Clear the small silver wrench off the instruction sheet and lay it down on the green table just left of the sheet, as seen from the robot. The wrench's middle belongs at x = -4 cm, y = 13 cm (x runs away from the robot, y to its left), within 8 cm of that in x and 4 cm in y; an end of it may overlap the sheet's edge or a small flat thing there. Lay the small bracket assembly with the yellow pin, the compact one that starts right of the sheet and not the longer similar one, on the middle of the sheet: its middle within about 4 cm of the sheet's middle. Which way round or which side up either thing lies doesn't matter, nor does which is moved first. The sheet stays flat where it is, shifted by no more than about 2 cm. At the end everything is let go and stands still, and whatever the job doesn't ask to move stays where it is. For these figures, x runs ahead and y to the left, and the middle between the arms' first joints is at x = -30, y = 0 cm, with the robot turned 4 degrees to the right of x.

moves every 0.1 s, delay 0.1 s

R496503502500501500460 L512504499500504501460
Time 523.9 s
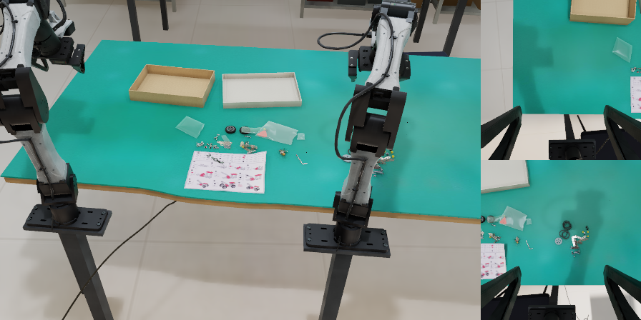C541 R583656508505588548599501489098 L382660529506590543599499489099

R492507504499502500460 L523508498500508501460
R484513507498504501460 L539514496499515502460
R479516509498506501477 L546515494499519503465
R474521512497510502487 L550515494500524504475
R471525514497514502500 L550516495500527504492
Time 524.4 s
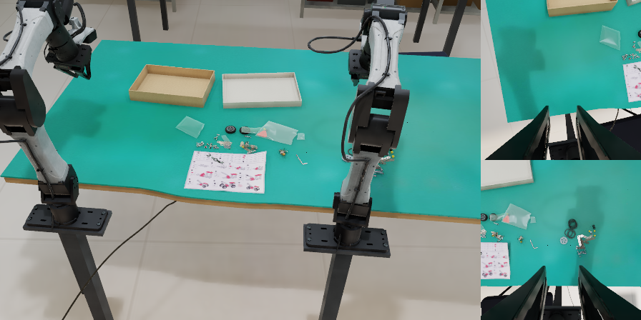C541 R575662511504589545599502489037 L399665528513592538594501466025

R470528516496518502500 L549517495500530505500
R471532518495521502500 L549518496500533505500
R473535519494523502500 L550521497500537506500
R474536518494524502500 L551524497499539507500
R474536516494525502500 L552525496498542507500
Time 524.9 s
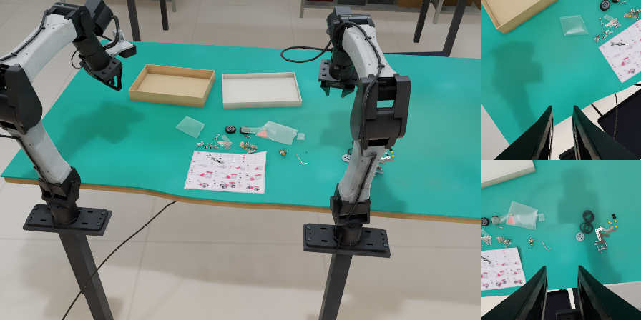C541 R560675517507593535596503473037 L420673525521593529570506429025

R474536516494525502500 L553524496498543506500
R474538514493525502500 L553524495498544505500
R475539514493525502500 L554521495498545504500
R477539512494523501500 L555519494498546503500
R479537511495521501500 L554519494498546503500
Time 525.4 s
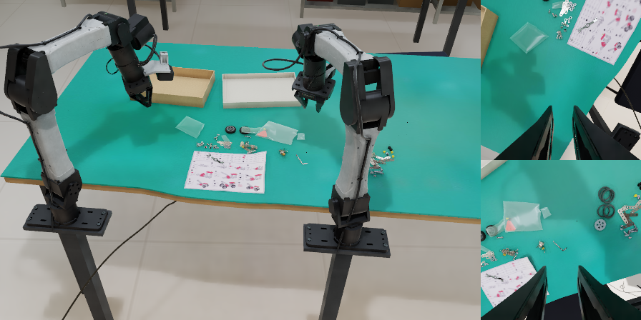C541 R547691523510597522586502449037 L441684523523597511521507402025

R481534510496519501500 L553522492498545503500
R483534509496517501500 L551524491497544503500
R485534507496515500500 L550525490496542503500
R486533506496513500500 L548527490496540503500
R488532504496510500500 L546529489495537504500
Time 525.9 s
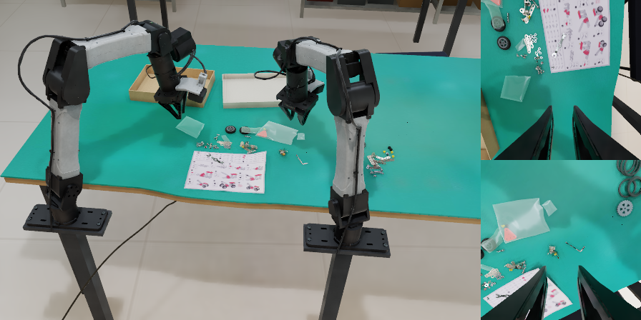C541 R539704528511598516576502434037 L463696522519598499467505406025

R490532502496509500500 L543532487495535504500
R492531500497506500500 L539535486494531504500
R493530498497504499500 L535538485494527504500
R495528497497502499500 L528538486494518503500
R496525497 L524538488495511502500
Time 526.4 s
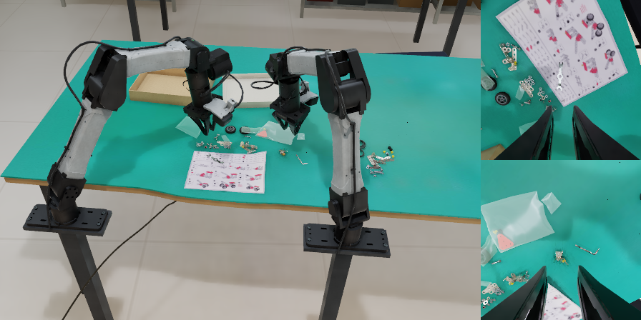C541 R536714530512598514571502430037 L480711520512599491435501424025

R498523496 L516534490495505501500
R498521496 L514530493496502500500
R499518495 L509524494496501499500
R499515495 L504522493496501500500
R500512494497501499500 L500517491495501501500
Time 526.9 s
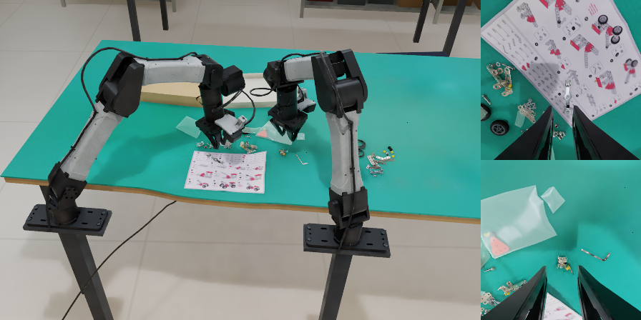C541 R535720531511598515571503429037 L485721519512599491431502427025

R500509493497500499500 L499513491495501502500
R501508492496500498500 L498510490495500502500
R501507492496500498500 L497509489495500502500
R501506492496500498500 L496508489494501502500
R501506492496500498500 L495507489494500502500
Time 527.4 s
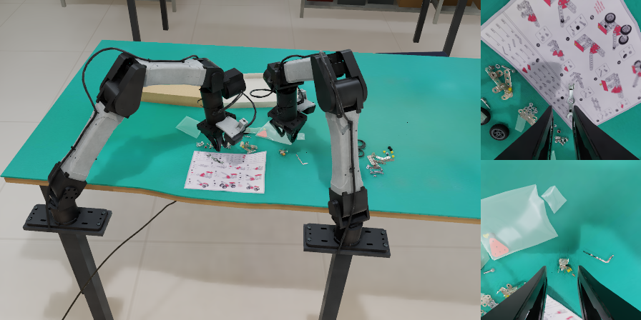C541 R535721531511598515571503429037 L486723519513599491431502427025

R501506492496500498500 L496506491495500502500
R502505493497501498500 L496505492496500502500
R503503494497501498500 L496504494497500502500
R503501496 L497502496
R502500498 L498500498
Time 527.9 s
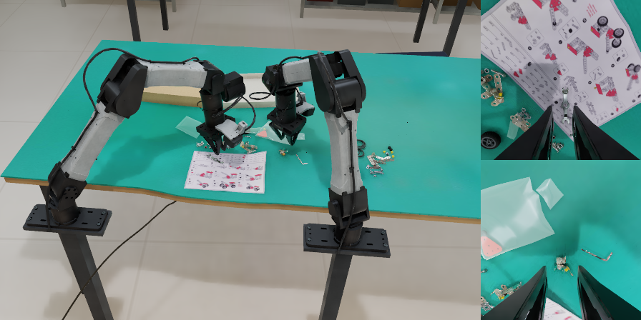C541 R535722529512599512570500429037 L485724517511599487431499428025

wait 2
R500499502
R500499502
R500499502
R500499502
R500499502
R500499502
R500499502
R498507502501503501500 L502508498
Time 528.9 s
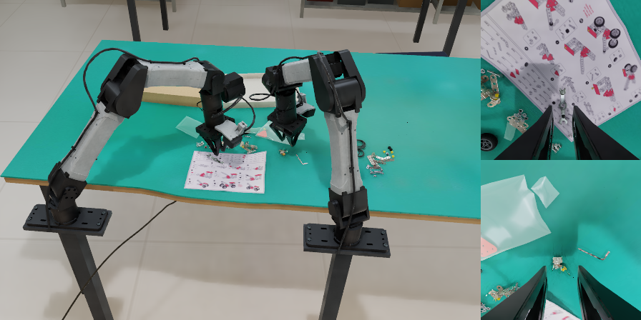C541 R535723529513599511570499429037 L485724517511599487431498428025

R497515502501506501500 L504515495500498500500
R496520502501507501500 L505519495
R497522501501507500500 L507519498
R499518500501505500500 L507515502501498497500
R500514500501503500500 L505512503501499497500
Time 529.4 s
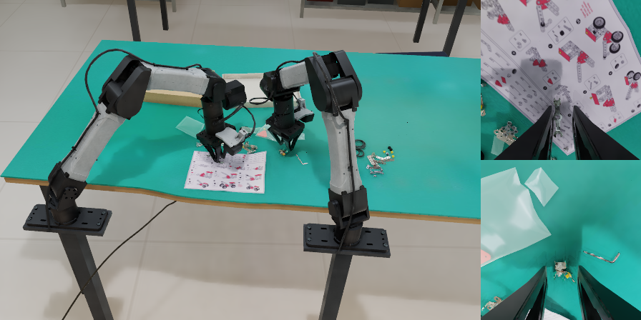C541 R534728529514599510565499424037 L485730514509599486432496427025

R500509500 L505509503
R500508500 L506506503
R501507499 L505505503
R501507499 L504505503
R501506498 L503504502
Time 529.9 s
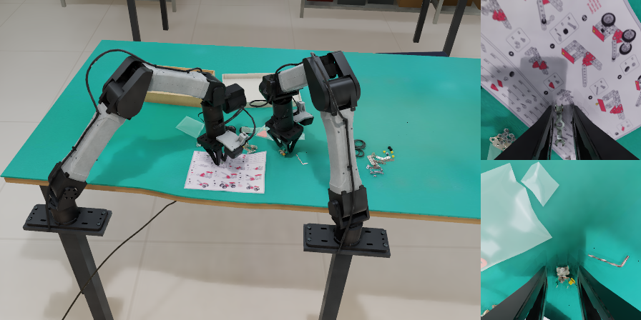C541 R534730530514598511564500424037 L485732514511598486432497427025

R501506498 L502504502
R501505498 L502503502
R502505497 L502502502
R502504497 L502501501
R502504497 L502501501
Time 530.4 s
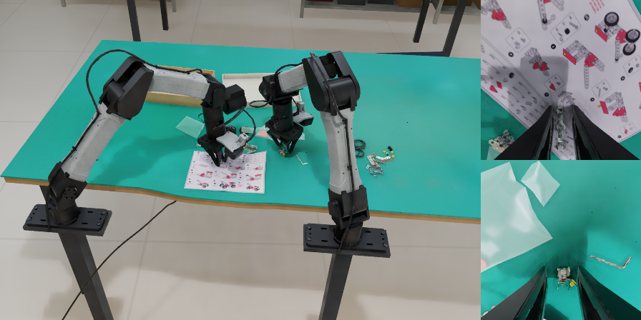C541 R534731530514598511564500423037 L486733515511598486432498427025

R501503498
hold
hold
hold
hold
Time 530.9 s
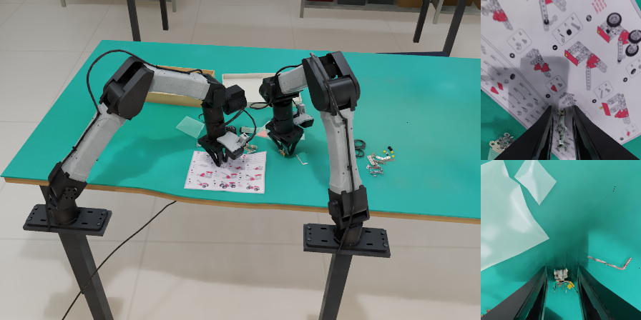C541 R534732529514598511564500423037 L486733515512598486432498427025

R500499500500500500495 L500499500500499500495
R500500500500500500495 L500499500500499500495
R500500500500500500494 L500499500500500500494
R500499500500500500494 L500499500500500500494
R500500500500500500494 L500499500500500500494
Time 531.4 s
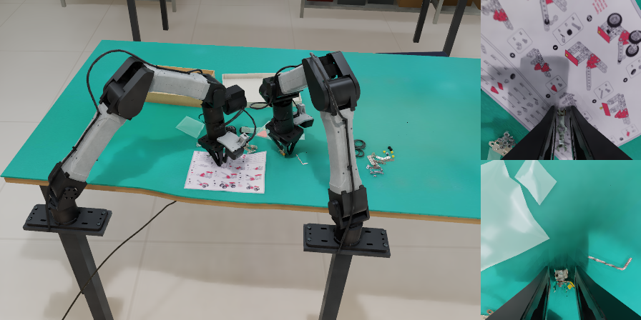C541 R534732529514598511564500423029 L486733515512598486432498426017

R500500500500500500494 L500499500500500500494
R500500500500500500494 L500499500500500500495
R500500500500500500494 L500499500500500500495
R500499500500500500494 L500499500500500500495
R500500500500500500494 L500499500500500500495
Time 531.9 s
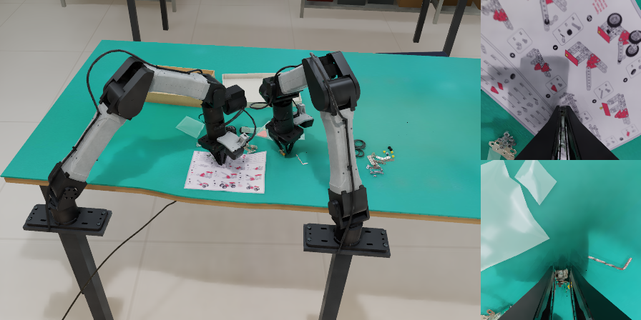C541 R534732529514598511564500423018 L486733515512598486432498426007

R500499500500500500494 L500499500500500500495
R500500500500500500494 L500500500500500500495
R500500500500500500495 L500499500500500500495
R500500500500500500495 L500499500500500500507
R500500500500500500495
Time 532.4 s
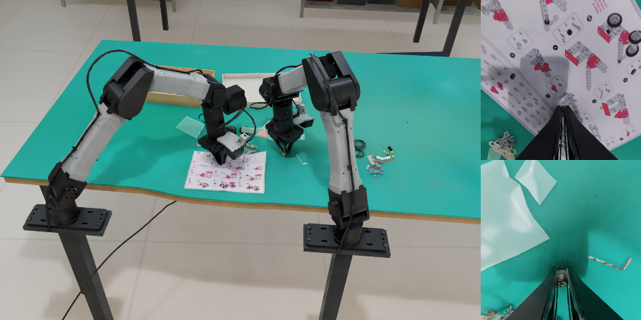C541 R534732529514598511564500423014 L486733515512598486432498426007

R500500500500500500507
R500497500 L500497500
R500494500501500501500 L500495500501500499500
R500487500503500501500 L500487500502500498500
R499480500504500502500 L499480500502500497500
R496472499506500502500 L496472500503500495500
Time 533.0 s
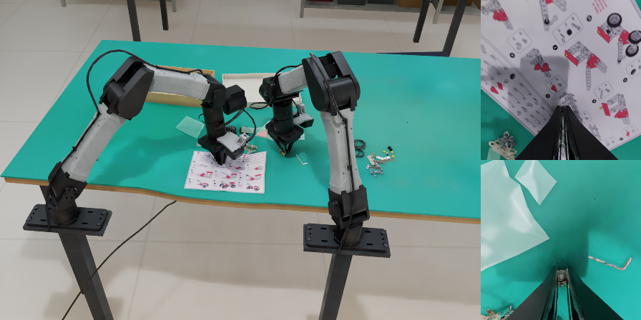C541 R534731529514598511564500423014 L486733515512598486432498426007

R493465498507500503500 L493465500504500494500
R491468497506500502500 L493465499504500493500
R492474496505500502500 L495469501504500493500
R496483497503500501500 L497480503503500495500
R499487499 L499487504503500496500
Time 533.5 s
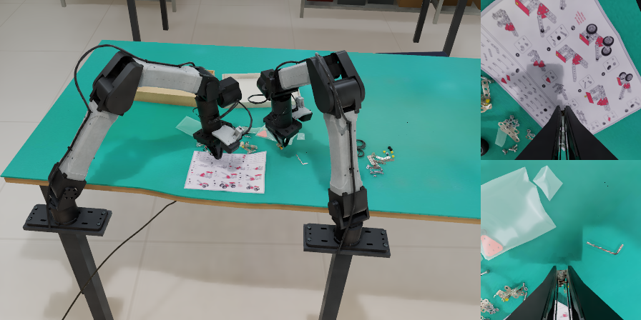C541 R531724528512598516565505424014 L484725513515598488432502426008

R500487500 L500490505503500497500
R500487500 L500490505503501497500
R500488500 L500490505503501497500
R500489501 L500490505503501497500
R500493500 L500490505503500497500
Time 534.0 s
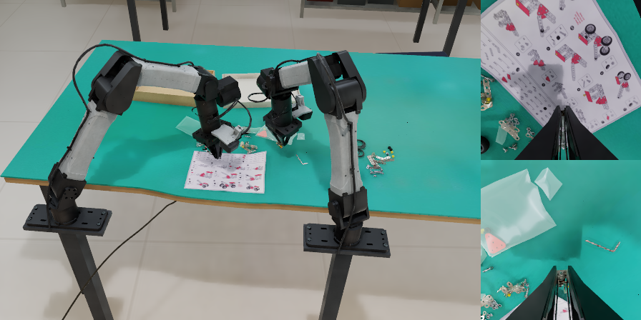C541 R532721528511598518564507424014 L484725513516598488432502426008

L500491504502500498500
L501495503
hold
hold
hold
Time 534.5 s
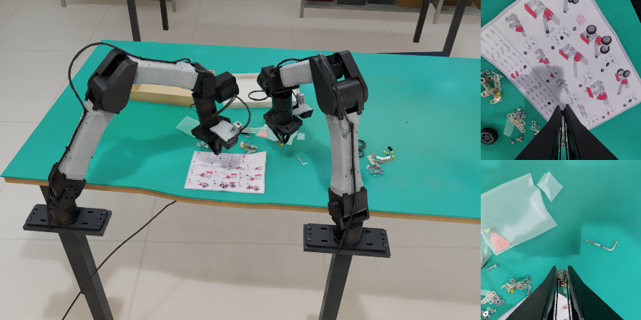C541 R532721528511598518564507424014 L484722514518598490432505426008

R489500496 L490500499
R478498491499500500500 L480499498
R459497482498500500500 L461498495499500502500
R447495478497501499500 L449495494499500503500
R440497477496503499500 L442496494499501503500
R440504474494504498500 L440500493499501503500
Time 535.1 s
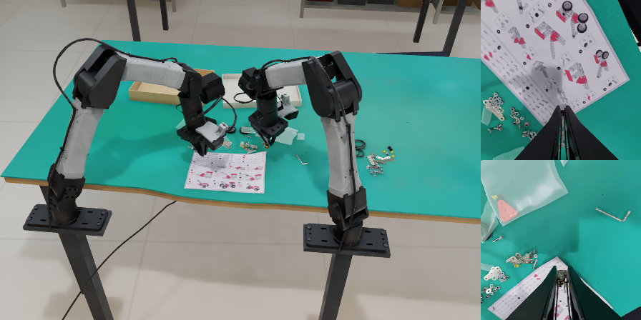C541 R514717521509598519568508427014 L468721512515598488433501425008

R446513472493505496500 L447508493499502503500
R450517471492506496500 L454513493499502503500
R460520476494506496500 L468518495499503501500
R469523481495506497500 L477520497
R482525487496505497500 L487519499
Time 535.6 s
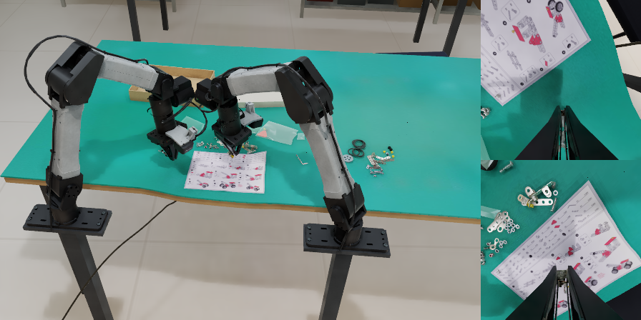C541 R492721512511598514567503426014 L449726510511598485433497425008

R488525492496504498500 L493517500
R493523496497503499500 L498513500
R494521499498502500500 L499512500
R494519500 L499511499
R496520499 L498511498
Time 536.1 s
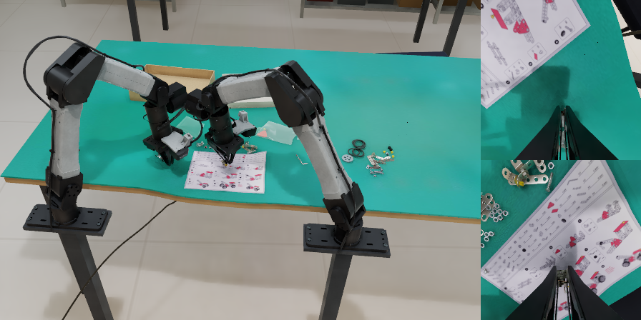C541 R489725510512598514565502424014 L448730510513598487432500427008

R498521497497501499500 L497511497
R500521496496501498500 L496511497
R500520496496500498500 L496511496498500502500
R500519496496500498500 L496510496498500503500
R500518496497500498500 L495510495498500503500
